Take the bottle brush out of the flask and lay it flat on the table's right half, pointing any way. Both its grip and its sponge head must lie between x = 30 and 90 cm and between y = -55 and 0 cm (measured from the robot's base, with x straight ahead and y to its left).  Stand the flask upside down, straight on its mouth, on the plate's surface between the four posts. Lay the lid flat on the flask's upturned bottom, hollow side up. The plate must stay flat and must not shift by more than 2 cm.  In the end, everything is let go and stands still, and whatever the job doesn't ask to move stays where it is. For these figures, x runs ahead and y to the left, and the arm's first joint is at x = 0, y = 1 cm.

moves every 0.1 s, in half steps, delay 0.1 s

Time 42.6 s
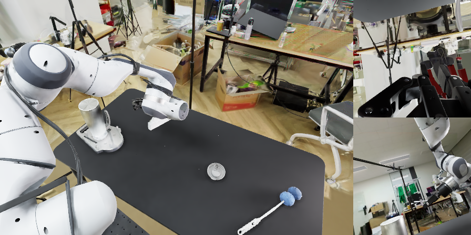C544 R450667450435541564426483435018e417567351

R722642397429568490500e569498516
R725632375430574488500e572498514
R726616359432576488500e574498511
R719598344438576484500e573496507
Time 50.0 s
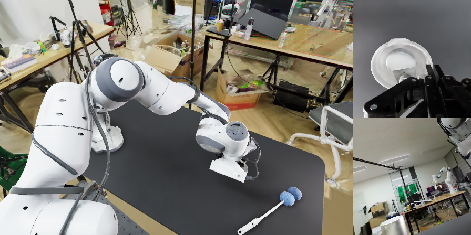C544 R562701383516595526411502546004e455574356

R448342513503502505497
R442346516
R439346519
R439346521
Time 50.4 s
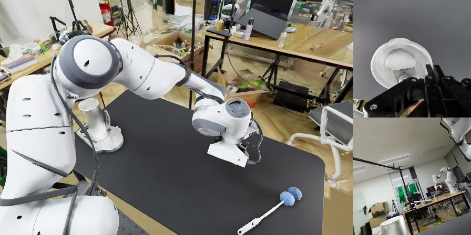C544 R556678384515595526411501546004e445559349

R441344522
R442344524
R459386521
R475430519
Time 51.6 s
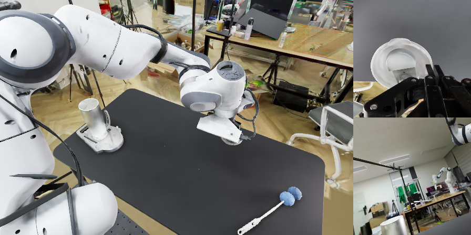C544 R546650387514595527412499547004e433543334

hold
hold
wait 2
R472510524498492500497e493498497
R396524589496466503497e481492488
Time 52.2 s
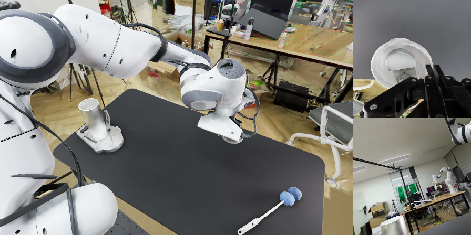C544 R546650388514595527412500547004e433542334

R275540674493430508497e464484475
R298534657493438506497e467486478
R199530691495412505497e456482466
R288516622496438503497e474486475
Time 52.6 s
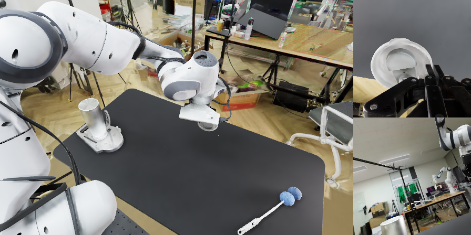C544 R519654409503597526402497521004e428541331

R172506642499408504497e468476456
R261500591501432504497e482480465
R136482596503402504497e475472448
R238486557503428504497e486480462
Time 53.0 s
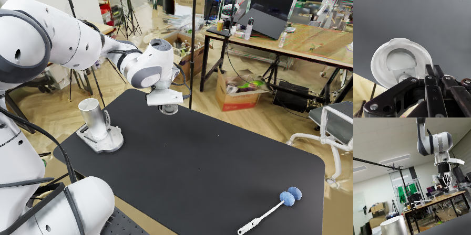C544 R475655430491597523402496480004e423539326

R138466539507406503497e479476447
R249478513506434501497e486484464
R185460488510418500497e484480452
R289478478506442499497e490488469
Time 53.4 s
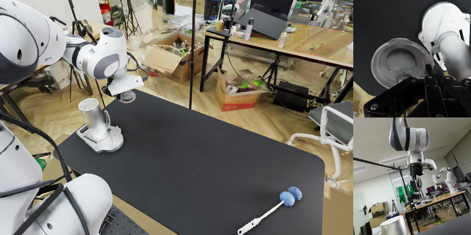C544 R425649438481596521419496442004e419535319

R267470459508436498497e491486465
R317478456506448499497e492490473
R380494464504464499497e493496485
R445510473500480498497
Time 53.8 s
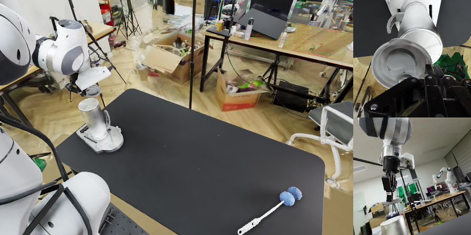C544 R390641434474595519439500420004e418533313

R494526483497490496497
R514532487495494497497
R512534487495496497497
R511534485495496497497
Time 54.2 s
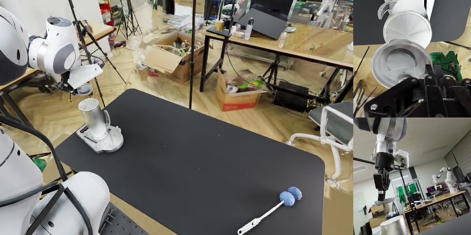C544 R385639433473594520444501417004e419532312

R507532486495498497497
R504526491
R500518498
R496510503
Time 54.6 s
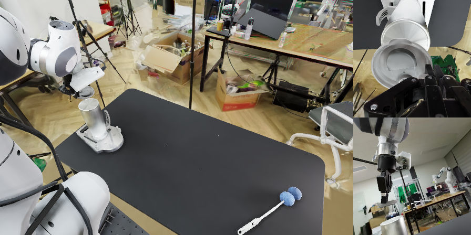C544 R387642431474595517445500417004e418533312

R495504503
R495498505
R495496507
R497494507
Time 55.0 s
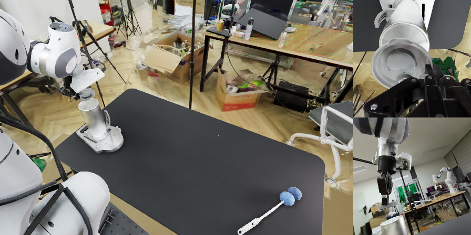C544 R387644431475595517445500416004e418533313

R497496507
R499496504
hold
hold
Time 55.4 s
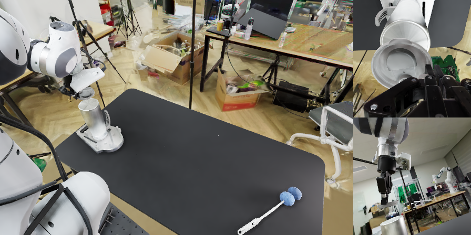C544 R386643432474595517445500417004e418533313

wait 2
R498522498
R498538498
R498548498
R500550500
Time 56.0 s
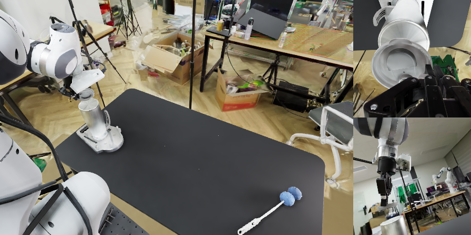C544 R386645431474595517445499417004e417534314

R502544500
R502534500
R504524499
R504518499
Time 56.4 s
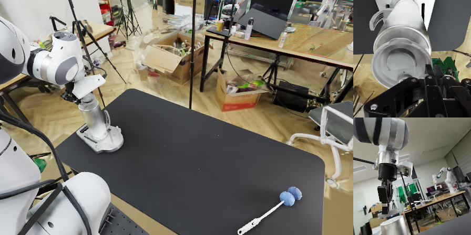C544 R385652432474595516445499417004e413536316

R504516499
R504516499
R504518499
R504514497
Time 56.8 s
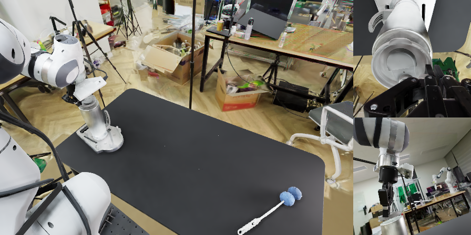C544 R385654432474595516445499417004e412537317

R504510497
R504504497
R504502497
R504502497
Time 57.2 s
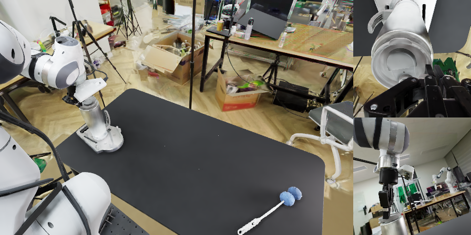C544 R385655432474595517445500417004e412537318

R504502497
R504502497
R503502495
R503502495
R503502493
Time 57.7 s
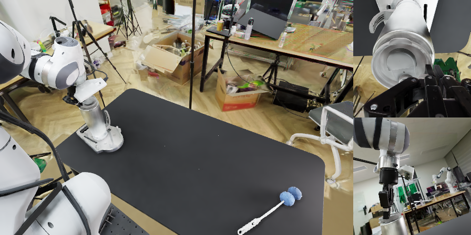C544 R385656432475595518445501417004e412537318

R503502493
R503500493
R503500493
R503500493498500500514
R501500494498500500514
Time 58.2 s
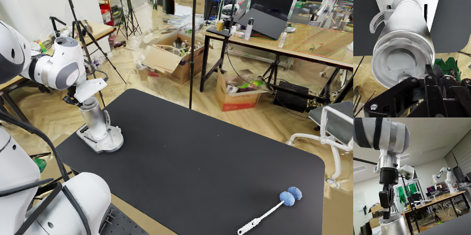C544 R386656432474595518445501417004e412537318

R501500496498500500513
R498494500
R495460505
R495432505
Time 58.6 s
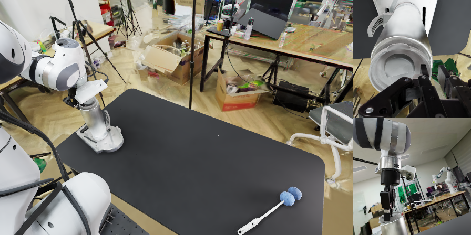C544 R386657431475595517444500417018e413537317

R500394498
R501370487
R504354473496500501540
R508348460496502501540
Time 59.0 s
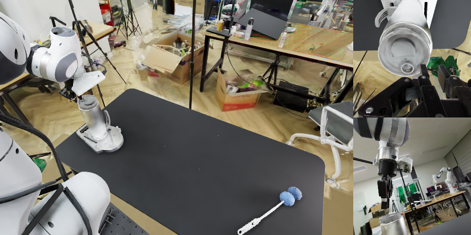C544 R386644432474595519445502416019e418533313

R509390463496502501540
R506434468494502501540
R505478476494502499540
R505502485493502495538
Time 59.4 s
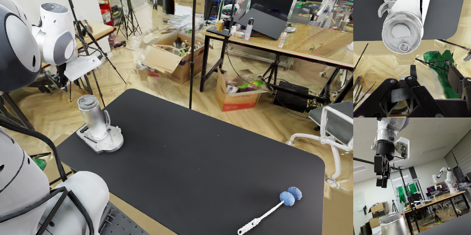C544 R387627428472594519446501416050e428528305

R502508491495504495530
R501504494495504495521
R502502498497502495513
hold
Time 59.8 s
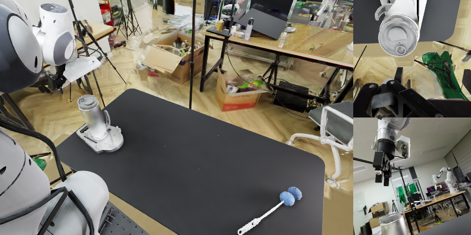C544 R387628426473595517445500416082e429528305

R503498504
R503496505
R501496506
R499496506
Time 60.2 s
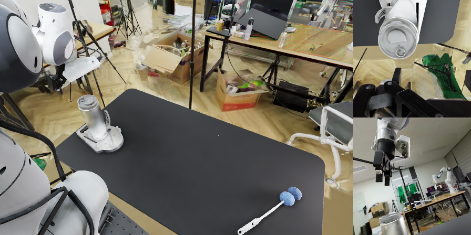C544 R387628426474595517445500417084e429528305

R499498504
hold
hold
hold
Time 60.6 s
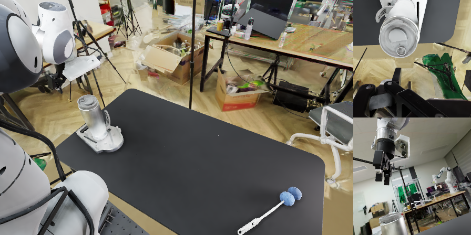C544 R387627426474595517445500416084e429528305

hold
hold
hold
hold
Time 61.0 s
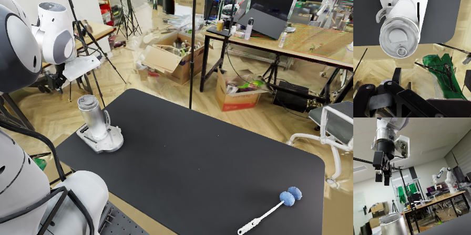C544 R387628427475595517445500416084e428528305

hold
hold
hold
hold
